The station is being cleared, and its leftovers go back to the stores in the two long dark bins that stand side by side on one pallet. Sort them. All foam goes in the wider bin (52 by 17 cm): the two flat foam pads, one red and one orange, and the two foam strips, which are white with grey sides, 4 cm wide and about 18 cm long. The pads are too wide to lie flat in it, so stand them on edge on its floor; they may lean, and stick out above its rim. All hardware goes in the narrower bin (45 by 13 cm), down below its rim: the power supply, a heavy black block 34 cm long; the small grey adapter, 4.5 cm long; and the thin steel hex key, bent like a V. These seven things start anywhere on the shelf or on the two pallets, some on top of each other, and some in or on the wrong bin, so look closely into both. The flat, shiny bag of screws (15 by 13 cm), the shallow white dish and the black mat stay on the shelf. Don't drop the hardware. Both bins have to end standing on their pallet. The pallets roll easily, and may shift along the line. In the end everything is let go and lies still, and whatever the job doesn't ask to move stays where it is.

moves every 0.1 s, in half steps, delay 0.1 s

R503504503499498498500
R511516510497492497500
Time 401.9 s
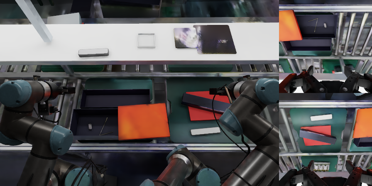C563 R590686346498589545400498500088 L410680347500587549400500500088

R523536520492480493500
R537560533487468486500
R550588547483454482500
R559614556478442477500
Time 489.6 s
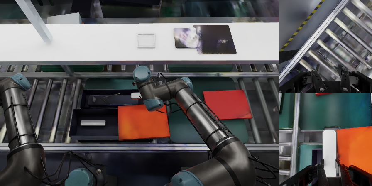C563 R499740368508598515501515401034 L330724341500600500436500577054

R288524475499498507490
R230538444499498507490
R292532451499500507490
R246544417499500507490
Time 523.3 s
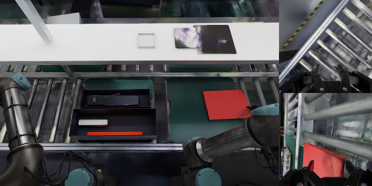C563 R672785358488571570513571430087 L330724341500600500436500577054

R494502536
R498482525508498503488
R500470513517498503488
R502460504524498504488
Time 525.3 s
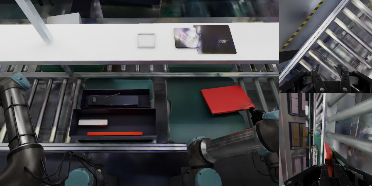C563 R672770358483534592506594467013 L330724341500600500436500577054

R502500499500500500488
R500500500500500500488
R500500500
hold
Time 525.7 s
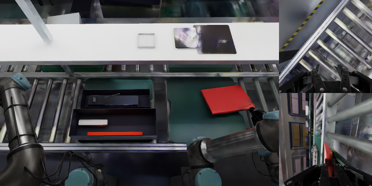C563 R672770358483534593506594467013 L330724341500600500436500577054

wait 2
R500488500
R500476500
R500466500
R500456500
R500452500
R500456500
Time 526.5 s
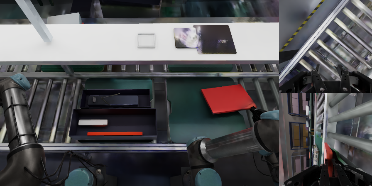C563 R672766358483534593506594467013 L330724341500600500436500577054

R500468500
R500480500
R500488500
R500494500
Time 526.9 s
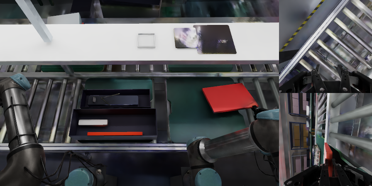C563 R672763358483534593506594467013 L330724341500600500436500577054

R500496500
hold
hold
hold
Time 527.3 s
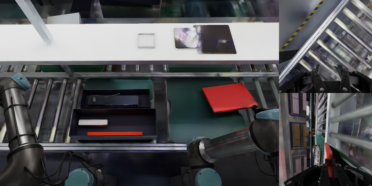C563 R672762358483534593506594467013 L330724341500600500436500577054

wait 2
R495500504
R483494515495496504490
R462486533490492507490
R434476553482486513490
R405462570475480518490
R375450587466476522490
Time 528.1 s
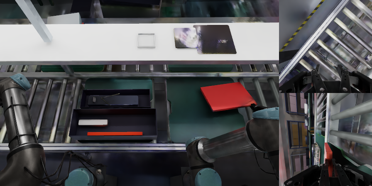C563 R667760362478538590504593462013 L330724341500600500436500577054

R344438596460472523490
R313424600451472523490
R285412597446472521490
R328430571457478516490
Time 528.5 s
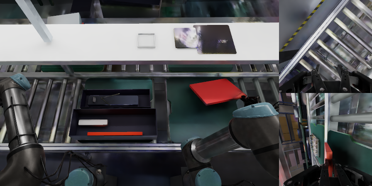C563 R648752374464550579500585447013 L330724341500600500436500577054

R310420561453480513490
R291412548450482510490
R257394537443484506490
R302414523455488503490
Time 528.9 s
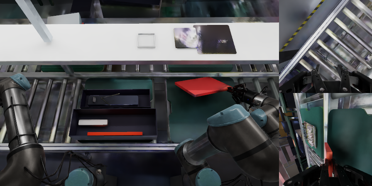C563 R624742382454562564501572431013 L330724341500600500436500577054

R287404506453490498490
R275396485453492493490
R254382464451494490490
R303404465463496491490
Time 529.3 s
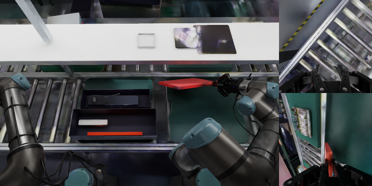C563 R597730383452574547505556417013 L330724341500600500436500577054

R300398445463500486490
R303394426466502485490
R296386403467506480490
R341408417475504483490
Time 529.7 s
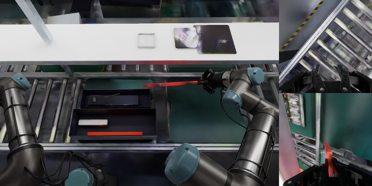C563 R572718376457583535508542410013 L330724341500600500436500577054

R348408405478506481490
R362410396483508482490
R366410386484510481490
R377414383487510482490
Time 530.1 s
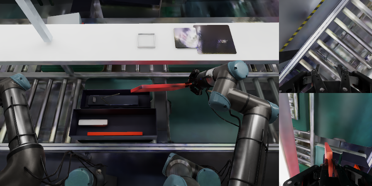C563 R554706364464589528508533406013 L330724341500600500436500577054

R398422389491510485490
R421436405494508487490
R444454427496506491490
R465470452497504495490
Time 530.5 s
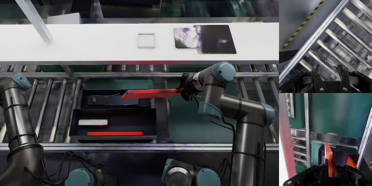C563 R542697352471592526506529404013 L330724341500600500436500577054

R480484472
R490492487
R495496494
hold
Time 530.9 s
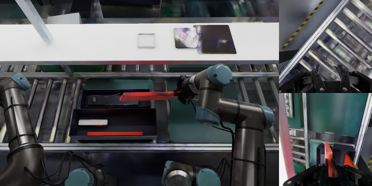C563 R540695348473593526506528404013 L330724341500600500436500577054

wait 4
R494504496
R475510485497500497490
R447520467490502493490
R419530445486504489490
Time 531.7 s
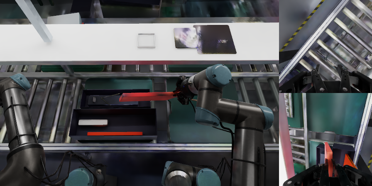C563 R538695347473593525506527404012 L330724341500600500436500577054

R394540423484508485490
R377546405483510482490
R369546389485512478490
R371546379489512476490
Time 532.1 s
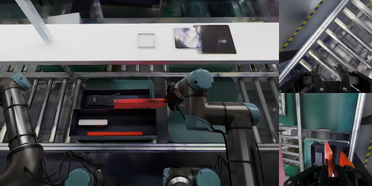C563 R525700338480596519504520402012 L330724341500600500436500577054

R381542376496512478490
R395536383500510480490
R415528398503510483490
R437520421503506488490
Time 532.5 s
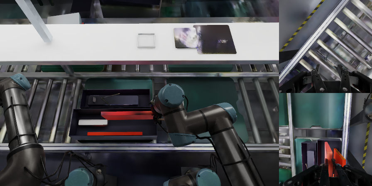C563 R510704323490598518502518402012 L330724341500600500436500577054

R460514448503504492490
R478510471
R489506485
R495506494
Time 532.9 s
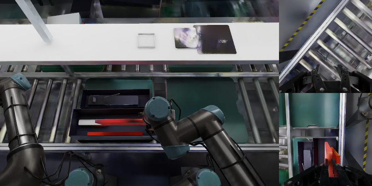C563 R506706317493598519501519402012 L330724341500600500436500577054

R498504496
R499504498
hold
hold
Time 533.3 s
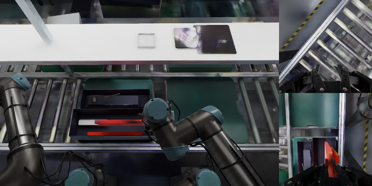C563 R505706317494598519501519402012 L330724341500600500436500577054

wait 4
R500512500
R498524501
R498534501
R497542499
R497546499
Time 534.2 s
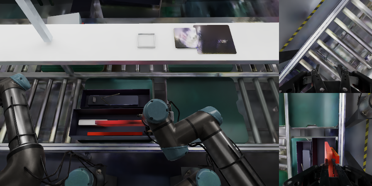C563 R505709317494598519501519402012 L330724341500600500436500577054

R497548499
R497538499
R497540499
R497540499
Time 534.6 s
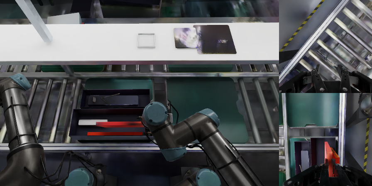C563 R505714317494598519501519402012 L330724341500600500436500577054

R499544498
R500546500
R500548500
R500548500
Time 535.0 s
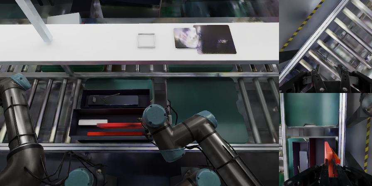C563 R505720317494598519501519402012 L330724341500600500436500577054

R500540500
R500540500
R500540500
R500544500
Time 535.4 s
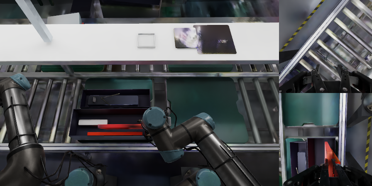C563 R505725317494598519501519402012 L330724341500600500436500577054

R500546500
R500548500
R500548500
R500540500
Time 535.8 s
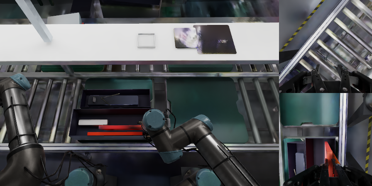C563 R505730317494598519501519402012 L330724341500600500436500577054

R500534500
R500528500
R500520500499500498524
R500514500499500498524
